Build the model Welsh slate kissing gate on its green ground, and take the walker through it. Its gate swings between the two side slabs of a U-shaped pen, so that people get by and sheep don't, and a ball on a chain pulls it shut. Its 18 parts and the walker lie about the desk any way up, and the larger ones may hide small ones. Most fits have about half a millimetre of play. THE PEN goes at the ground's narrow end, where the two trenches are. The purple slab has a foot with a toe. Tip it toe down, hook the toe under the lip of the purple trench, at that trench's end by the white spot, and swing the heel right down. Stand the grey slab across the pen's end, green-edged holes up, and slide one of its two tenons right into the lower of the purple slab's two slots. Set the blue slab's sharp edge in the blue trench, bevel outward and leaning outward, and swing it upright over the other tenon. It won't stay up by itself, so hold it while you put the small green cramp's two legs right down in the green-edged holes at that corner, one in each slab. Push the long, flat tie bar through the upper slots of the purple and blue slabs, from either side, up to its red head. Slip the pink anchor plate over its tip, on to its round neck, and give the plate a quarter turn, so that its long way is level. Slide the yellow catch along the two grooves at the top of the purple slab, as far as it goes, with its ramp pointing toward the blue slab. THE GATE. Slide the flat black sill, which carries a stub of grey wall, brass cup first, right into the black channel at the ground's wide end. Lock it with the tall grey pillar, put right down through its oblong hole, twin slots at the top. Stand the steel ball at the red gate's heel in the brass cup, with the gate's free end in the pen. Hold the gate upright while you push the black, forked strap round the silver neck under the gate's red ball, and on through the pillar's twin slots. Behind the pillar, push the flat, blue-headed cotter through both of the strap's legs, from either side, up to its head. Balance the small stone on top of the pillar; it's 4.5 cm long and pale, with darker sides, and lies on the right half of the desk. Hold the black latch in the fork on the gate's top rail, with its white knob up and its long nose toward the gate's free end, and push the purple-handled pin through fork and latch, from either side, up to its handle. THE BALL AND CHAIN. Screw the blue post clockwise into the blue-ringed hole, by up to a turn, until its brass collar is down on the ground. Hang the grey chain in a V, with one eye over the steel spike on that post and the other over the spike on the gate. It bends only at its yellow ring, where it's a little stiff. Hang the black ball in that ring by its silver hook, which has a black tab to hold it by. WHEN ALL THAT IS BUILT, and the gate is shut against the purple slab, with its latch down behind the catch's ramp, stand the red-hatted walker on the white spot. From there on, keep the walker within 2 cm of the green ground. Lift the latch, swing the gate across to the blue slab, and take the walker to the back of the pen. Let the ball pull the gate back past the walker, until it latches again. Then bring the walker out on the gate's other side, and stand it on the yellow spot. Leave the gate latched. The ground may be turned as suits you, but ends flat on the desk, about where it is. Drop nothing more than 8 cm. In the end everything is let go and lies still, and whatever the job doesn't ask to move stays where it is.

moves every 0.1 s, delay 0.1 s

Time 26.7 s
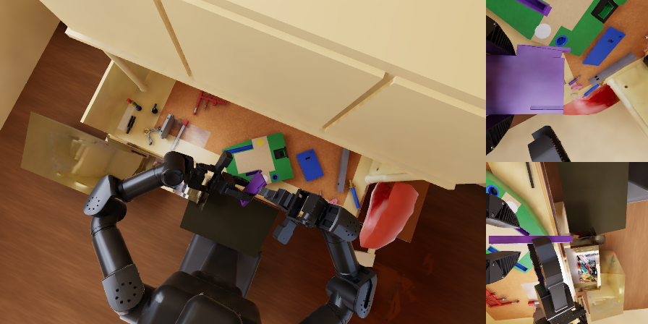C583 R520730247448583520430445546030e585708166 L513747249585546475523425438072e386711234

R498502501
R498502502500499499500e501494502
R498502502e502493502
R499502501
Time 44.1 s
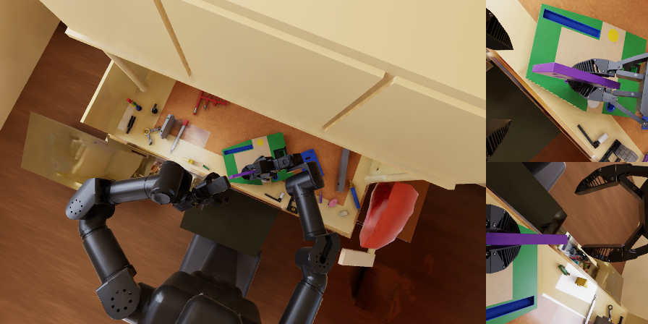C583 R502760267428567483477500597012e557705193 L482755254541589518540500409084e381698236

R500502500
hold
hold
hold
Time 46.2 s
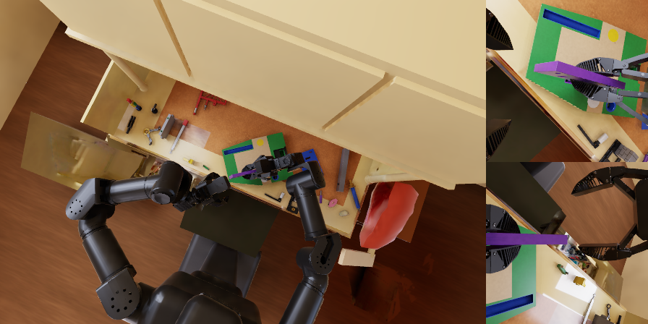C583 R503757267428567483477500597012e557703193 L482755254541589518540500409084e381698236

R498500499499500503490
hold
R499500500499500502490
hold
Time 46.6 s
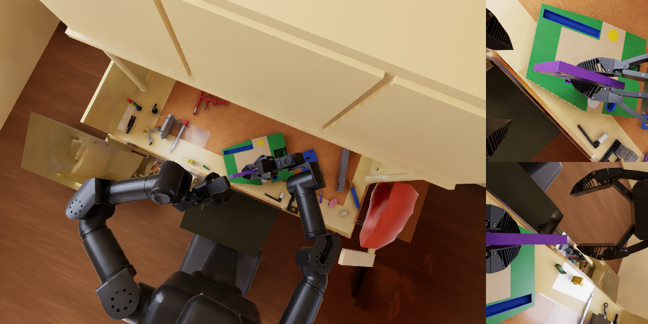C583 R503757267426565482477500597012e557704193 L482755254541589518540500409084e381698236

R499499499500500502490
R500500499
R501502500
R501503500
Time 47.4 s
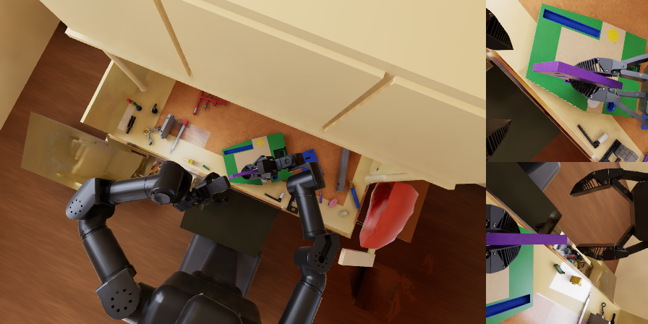C583 R502758267425564483477499597012e556705193 L482755254541589518540500409084e381698236

R500503500e499497502
R500503499e499497502
R502504500
R501503501
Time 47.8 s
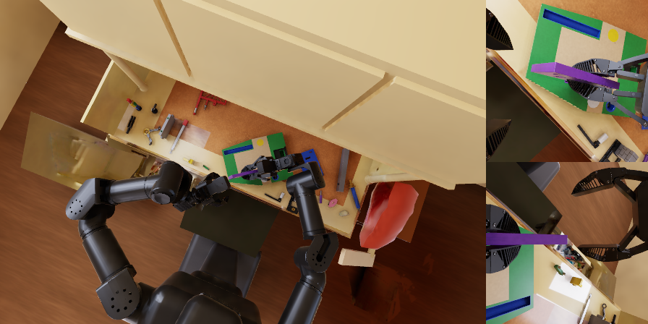C583 R502759266425563482477500597012e555704194 L482755254541589518540500409084e381698236

R501503501
R501503501
R501503501
R501503501
R501503501
R501503501
R501503501
R501503501
R501503501
R501503501
R501503501
R501503501
R501503501
R501503501
R501504501
R501505501
R502504501
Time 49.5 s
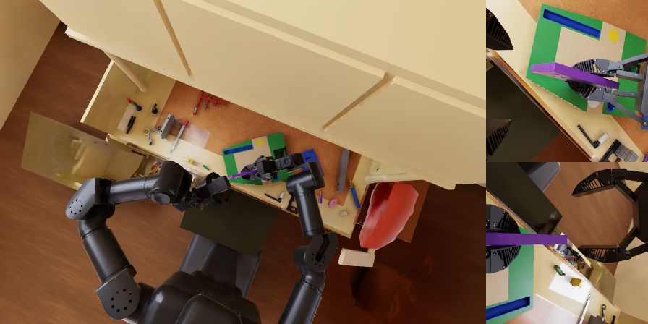C583 R502759266425563482476499597012e555704194 L482755254541589518540500409084e381698236

R502504501
R502504501
R502504501
R502504501
R502504501
R502504501
R502504501
R502504501
R502504501
R502504501
R502504501
R502504501
R502502501
R502501500
R502501500
R502501499
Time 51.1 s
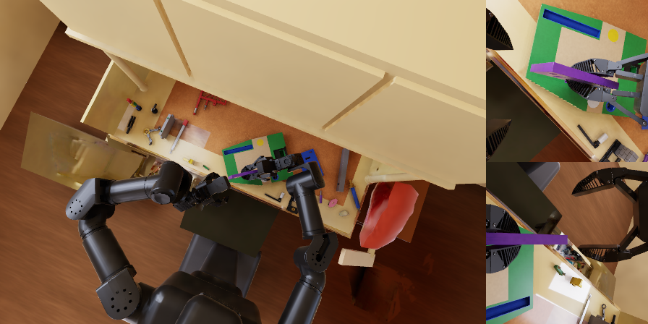C583 R502759266425563482477500597012e555705194 L482755254541589518540500409084e381698236

R502501499
hold
hold
hold
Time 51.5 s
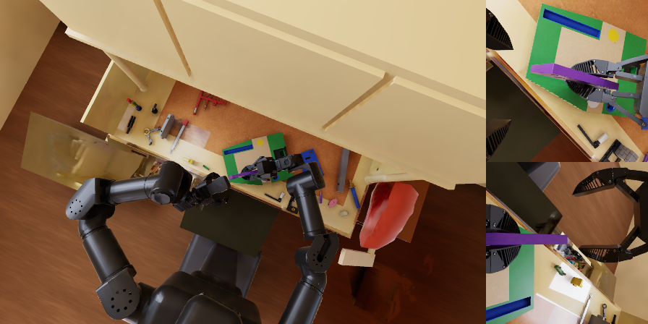C583 R502759266425563482477499597012e556705194 L482755254541589518540500409084e381698236

hold
R501501501
hold
R499500501
R499500502
R499500502
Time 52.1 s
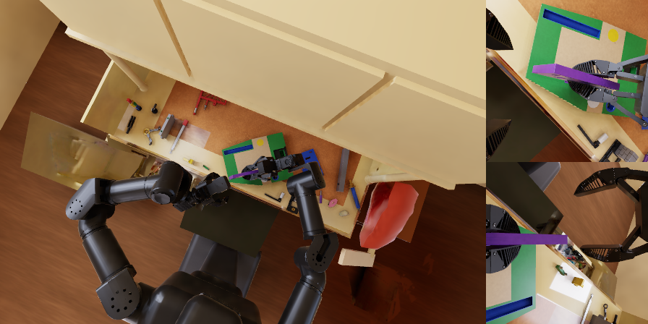C583 R503760266425564482477500597012e555705194 L482755254541589518540500409084e381698236

R499499503
R498499502
R498499502
R498499502
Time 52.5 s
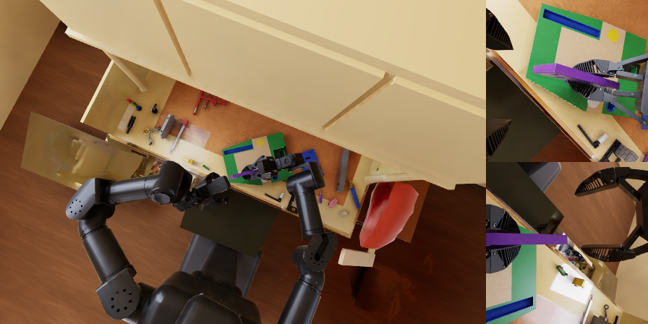C583 R503760266425564482476500597012e554705194 L482755254541589518540500409084e381698236

R499499502
R499499502
R498499502
R499499502
R499499501
R499498501
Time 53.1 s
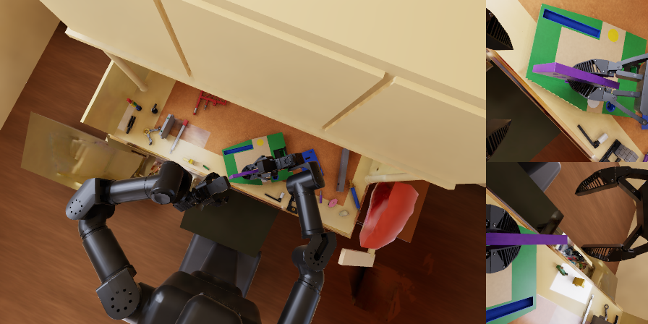C583 R503760267425564482477500597012e554705194 L482755254541589518540500409084e381698236

R499498501
R499499501
R499499501
R499499501
R499501500500500502490
R500504500
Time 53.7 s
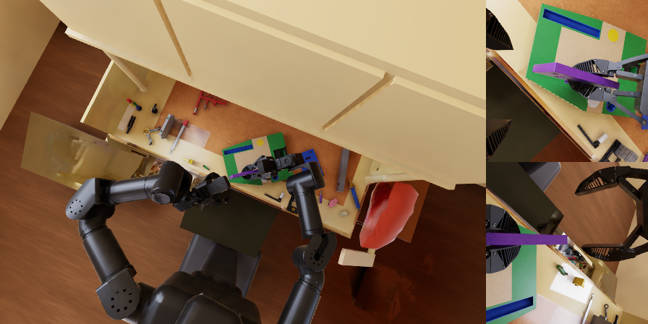C583 R503760267425563482477500597012e554705194 L482755254541589518540500409084e381698236

R502506499
R503507499500500499490
R503505500500500497490
R503505500500500497490
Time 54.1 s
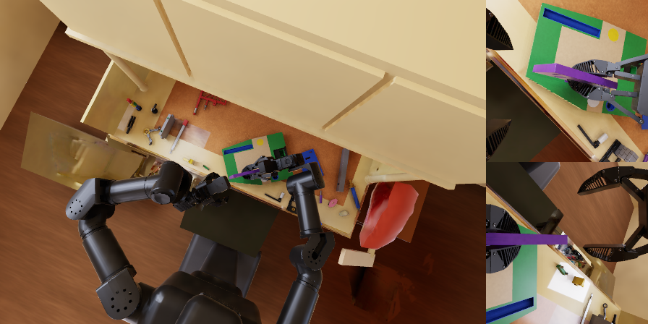C583 R503761267424563482477499597012e552706195 L482755254541589518540500409084e381698236

R503503499500500497490
R504503500500500497490
R504502500500500497490
R504502500500500497490
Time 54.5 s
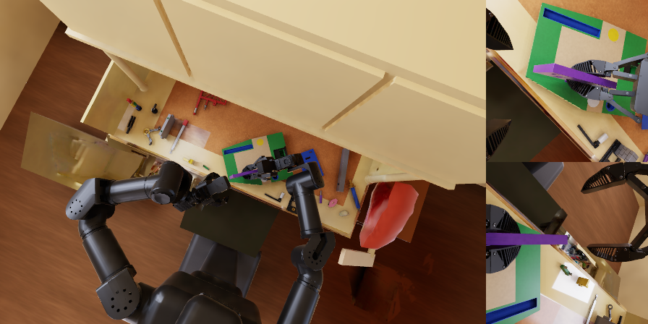C583 R503763267426565483477500597012e553705195 L482755254541589518540500409084e381698236

R503502499501500496490
R504502500501500496490
R504502499500499497490
R503502500500500497490
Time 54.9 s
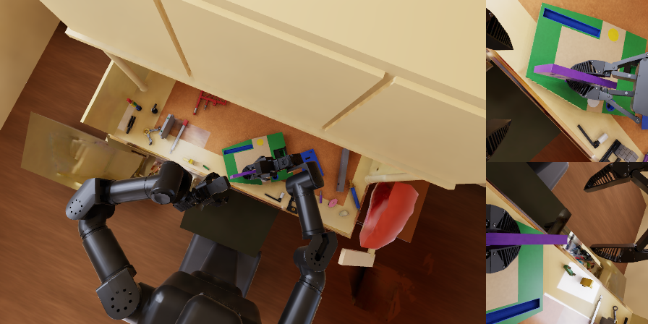C583 R503763267429568483477499597012e555704194 L482755254541589518540500409084e381698236

R502502499500500497490
R502502499500500497490
R502502499500500497490
R502503499501500496490
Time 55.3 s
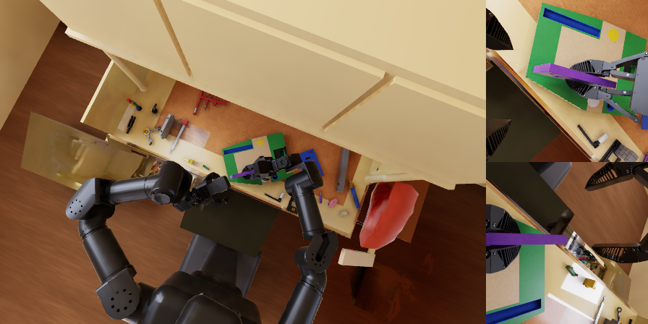C583 R503764267431570484477500597012e556704194 L482755254541589518540500409084e381698236

R502503499501499496490
R502502499500499497490
R502502499500500497490
R501503499500500496490
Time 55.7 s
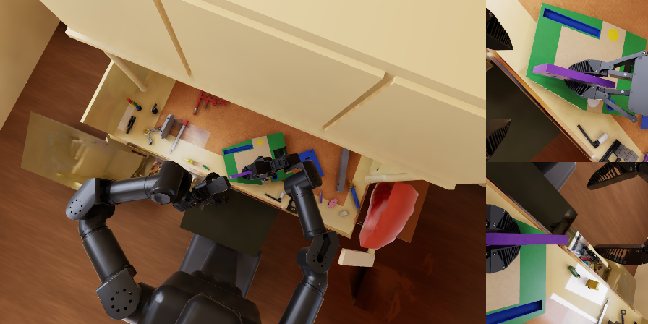C583 R503764267433573484477500597012e557703194 L482755254541589518540500409084e381698236

R501503499500500497490
R501502499500500497490
R501502499501500497490
R501502499501499497490
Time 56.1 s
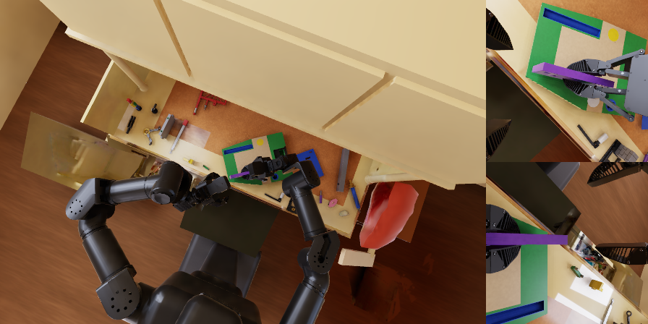C583 R502765267436575485477500597012e558702194 L482755254541589518540500409084e381698236

R501502499500499497490
R501503499500500496490
R501503499500500496490
R501502499
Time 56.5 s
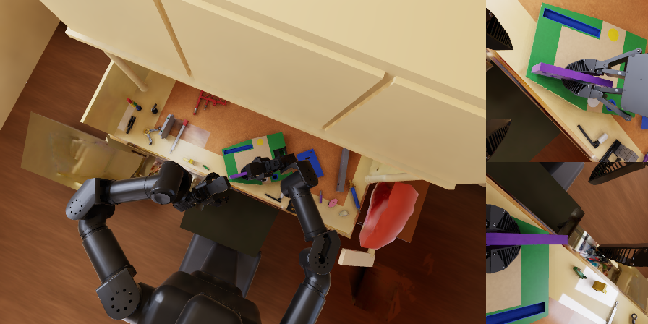C583 R502766267439578485477500597012e558701194 L482755254541589518540500409084e381698236

R501503499500500497490
R501503499501500496490
R501503498501499497490
R501502499500499497490
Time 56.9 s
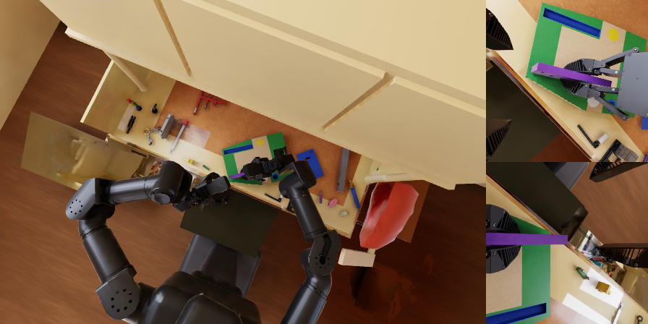C583 R502767267442580486477500597012e559700194 L482755254541589518540500409084e381698236

R501503499500500497490
R500503499500500497490
R501502499
R501501498
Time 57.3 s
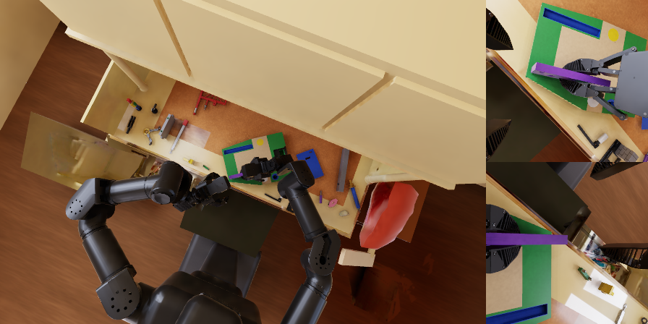C583 R502767267444582487477500597012e559699194 L482755254541589518540500409084e381698236

R501501499
R501501499
R501501498
R501501498
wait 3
R500501499500500500514
R500501499500500500510
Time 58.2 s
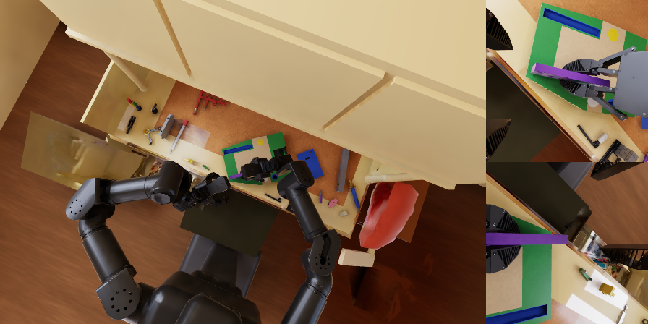C583 R502767267444582487477500597013e559699194 L482755254541589518540500409084e381698236

R501501500500500500508
hold
hold
hold
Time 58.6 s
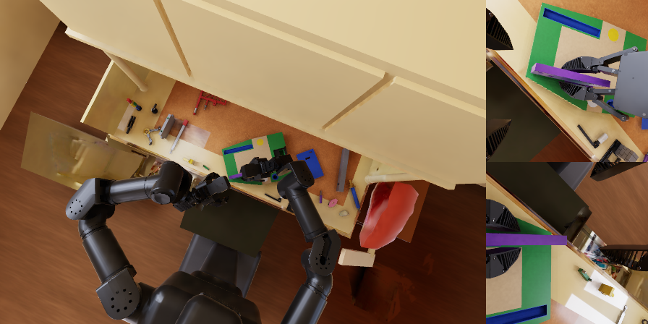C583 R502767267444582487477500597021e559699194 L482755254541589518540500409084e381698236

hold
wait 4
R501497500 L496495499500499500460
R503494500 L493490498500498500460
R504492501 L492488499501497500460
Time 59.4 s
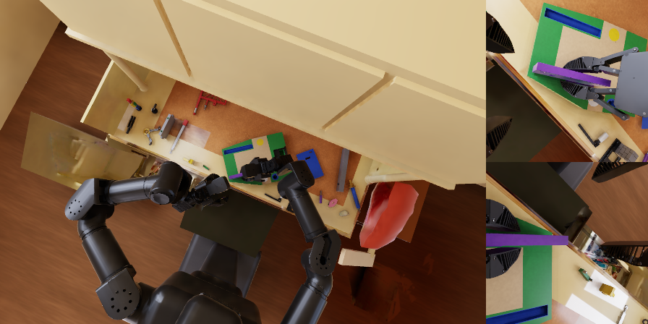C583 R502767266445582487477500597021e559699194 L481753253541589518541500409068e381697236

R503491502 L493488499501497500471
R502491502 L491489499500497500484
R503490502 L488491500500497500492
R504490502 L487492501501496500500
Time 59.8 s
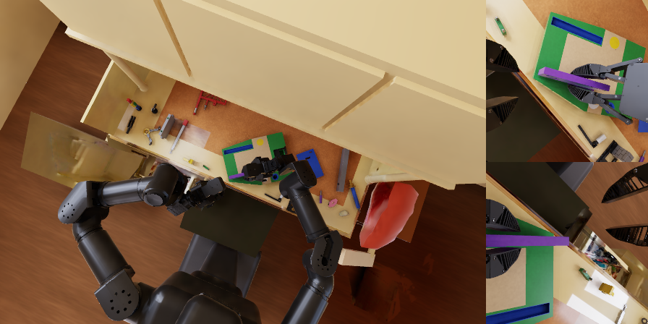C583 R504765267445582486477500597021e560698193 L477749253540589520545500411031e377695234

R504490502 L488492501501496499500
R503490502 L488491500501496499500
R503490502 L487491500500496500500
R504490502 L487492500500496500500
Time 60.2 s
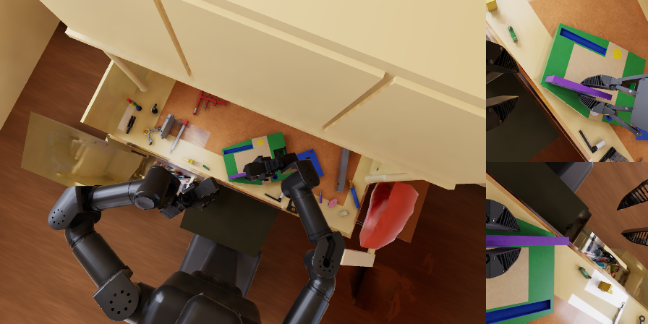C583 R505762267445582486477500597021e561696193 L472746253539589523550500413030e373692231

R503492501 L492494501
R502491502 L491495502501498500500
R503490501 L488495503501497500500
R503489502 L486495504500497500500
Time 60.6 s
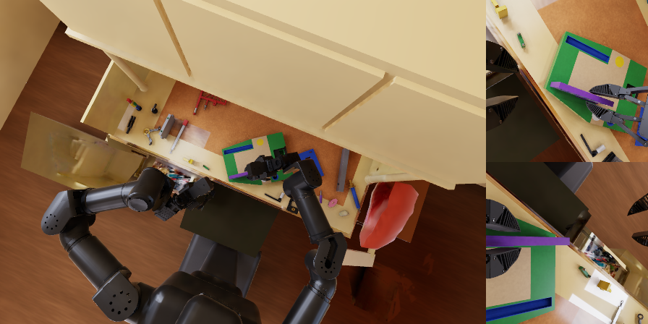C583 R507759267445582486477500597021e562695193 L468743253538589525553501415030e369691228

R504489502 L487495504500497499500
R504489502 L486495504500497499500
R505489502 L486495504500497500500
R505489502 L486496503500497501500
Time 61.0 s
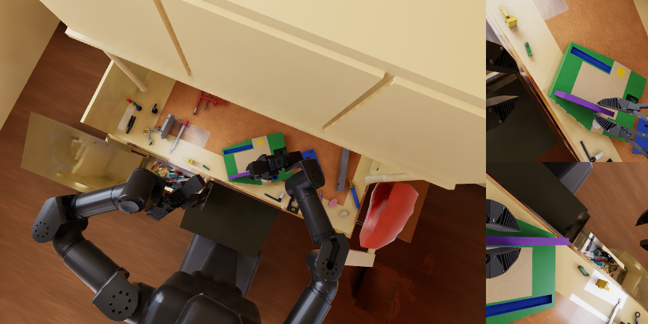C583 R509756268445582486476500597021e562694193 L463741254538589527557500418030e365688224

R503491502 L489496503
R502493502 L489497504501498500500
R502494502 L487497506501497499500
R502493502 L486498507500497500500
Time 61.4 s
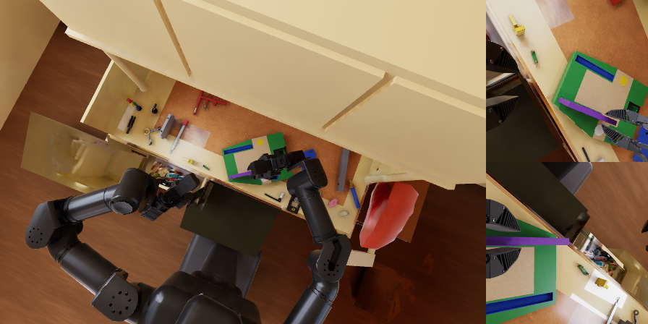C583 R510754268445582486477500597021e563692193 L458740256537588528560501420030e362687221

R502493502 L486498507500497500500
R502493502 L487498506500497500500
R502493501 L486498507500497500500
R502492501 L486498506500497500500
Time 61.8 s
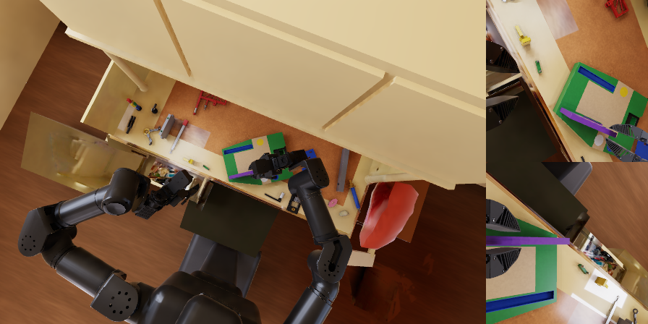C583 R511752269445582486477500597021e563692193 L453739258536588530563501422030e358685217

R501493501 L488498506
R500496501 L489499506500498500500
R500497501 L488500508
R499497501 L487500510501497500500
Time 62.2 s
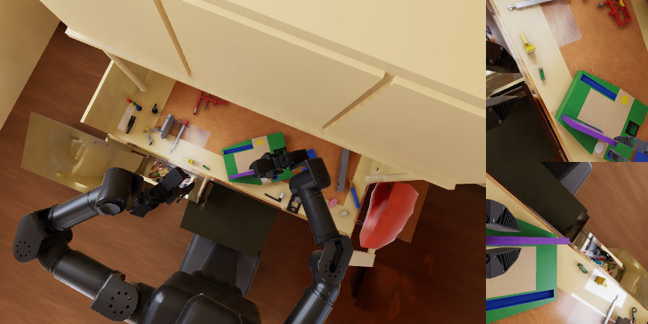C583 R512751269445582486477500597021e563691193 L448739261536588531565500424030e356684214

R499498501 L487499509501497500500
R499498500 L487499509500497500500
R499498500 L487500509
R499498500 L487500509500497500500
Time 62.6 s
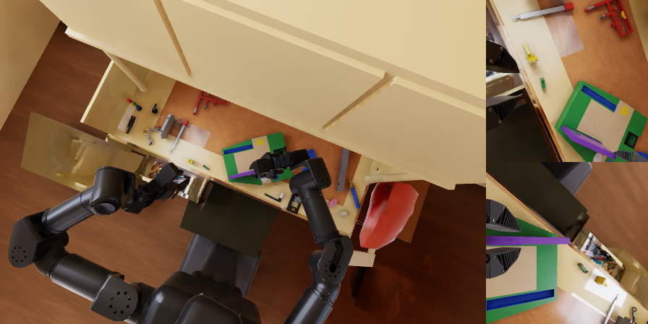C583 R512751269445582487477500597021e563691193 L443738264535588533568501426030e354683211

L489499507
L490500508500498500500
L489501510500498500500
L488501511500497500500
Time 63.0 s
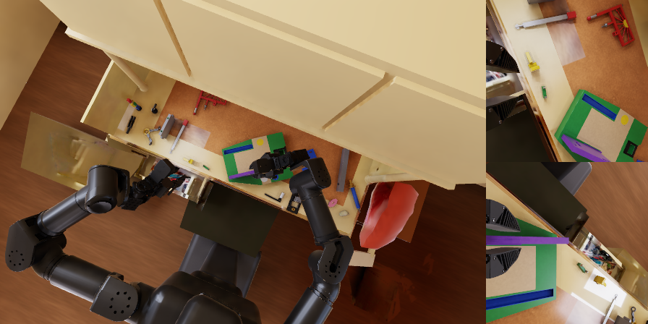C583 R512750269444582487477500597021e563691193 L439738268534588534570501428030e353682209

L488501510
L488502510500497500500
L488501511500497500500
L488502510500497500500
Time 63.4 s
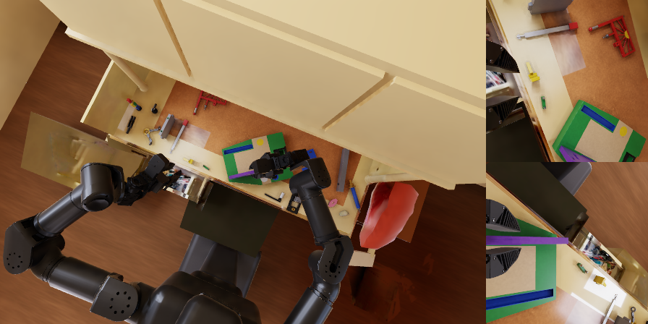C583 R511750269444582487477500597021e563691193 L435739272533588535572501431030e353682208

L490502508
L491502508
L491503510500498500500
L490503511500497500500
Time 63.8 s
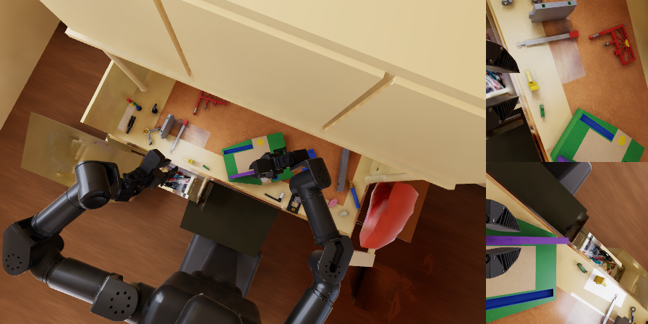C583 R512750269444582487477500597021e563691193 L431739276532588536574501432030e352682208

L490504511499497500500
L489504511499497500500
L490504511
L490504510500498500500
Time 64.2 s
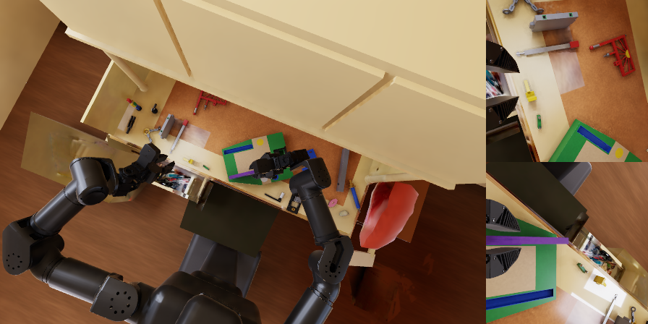C583 R512750269444582487477500597021e563691193 L427740281531587537576501435030e352682208

L492503508
L492504508500498500500
L492505511500497501500
L492506511499497500500
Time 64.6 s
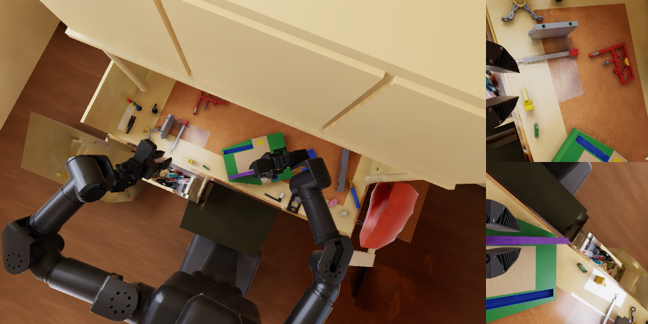C583 R512750269444582487477500597021e563691193 L424741285530587539578501437030e352682208

L492505511499498500500
L491505512500497500500
L492505511
L492506511500498500500
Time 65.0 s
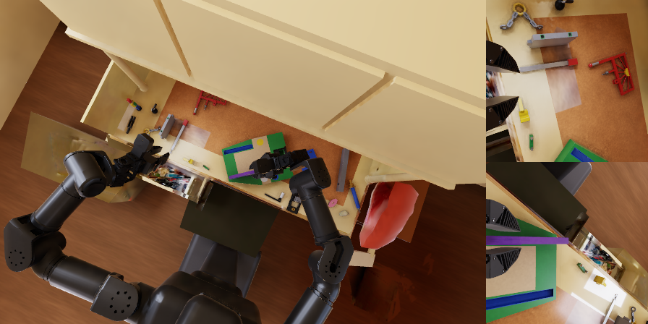C583 R512750269444582487477500597021e563691193 L421742290529587540580501440030e353682209

L494505509
L495505509499498500500
L494506511499497500500
L493507512
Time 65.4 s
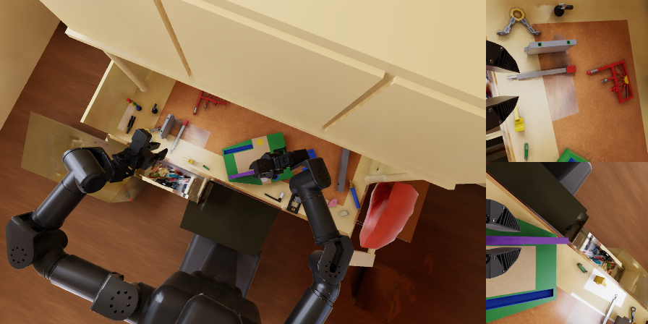C583 R512750269444582487477500597021e563691193 L419744294528587540582501442030e354683211

L494507512500498500500
L494507512500497500500
L494507511
L494507511500497500500
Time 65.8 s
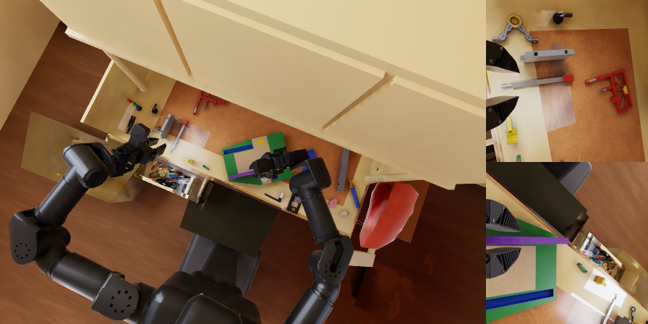C583 R512750269444582487477500597021e563691193 L416746299527587542583501445030e355684213

L495506509
L496508509499498500500
L496508511499497500500
L496509511
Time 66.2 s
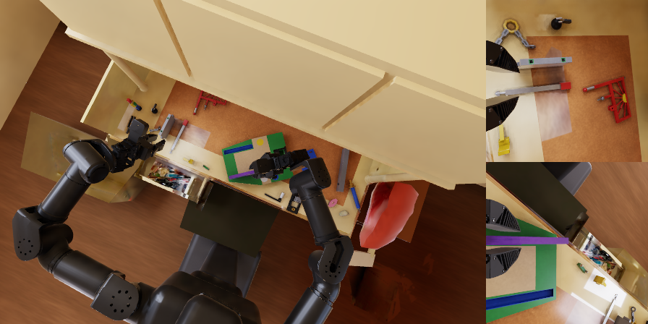C583 R512750269444582487477500597021e563691193 L414748304525587542585501448030e357685215

L496509511500497500500
L496509511500497500500
L496510511500497500500e505511506
L496509512e506511507
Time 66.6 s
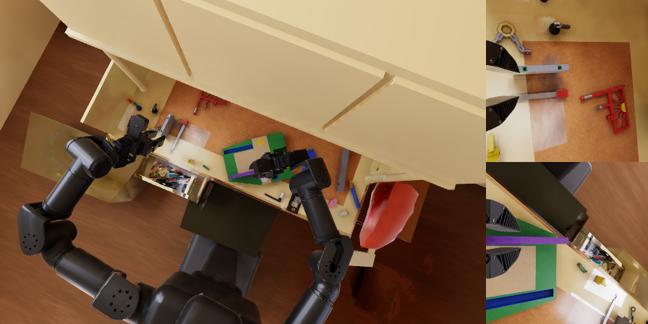C583 R512750269444582487477500597021e563691193 L413751309524587544587501451030e358687217

Re499495501 L497510508499498500500
Re499495501 L498509507499497500500
R502502500 L499509507
L499510507500498500500
